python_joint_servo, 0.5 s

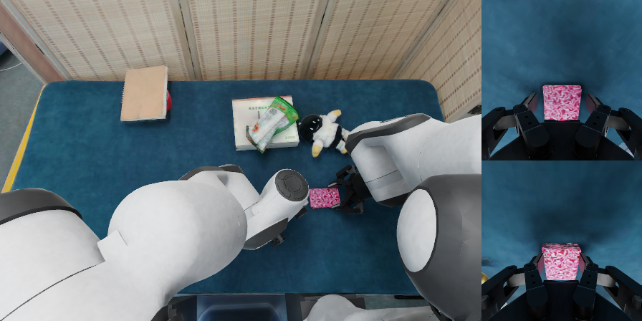R joints 13 10 -29 -156 55 144 -22, 338 -304 25, 1 42 -91, -100 0 -1, 53. L joints -44 16 -6 -145 7 151 -41, 260 -74 18, -8 15 -99, -87 -49 0, 73. Camera 131 -23 871, 37 -1 -93, -6 -100 -2
right.servo_j([0.225, 0.178, -0.501, -2.715, 0.966, 2.515, -0.379])
right.gripper.move(0.053)
left.servo_j([-0.775, 0.287, -0.109, -2.524, 0.124, 2.637, -0.723])
left.gripper.move(0.073)

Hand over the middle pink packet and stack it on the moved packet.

right.servo_j([0.219, 0.172, -0.497, -2.716, 0.957, 2.511, -0.361])
right.gripper.move(0.081)
left.servo_j([-0.776, 0.286, -0.108, -2.523, 0.123, 2.637, -0.723])
left.gripper.move(0.038)
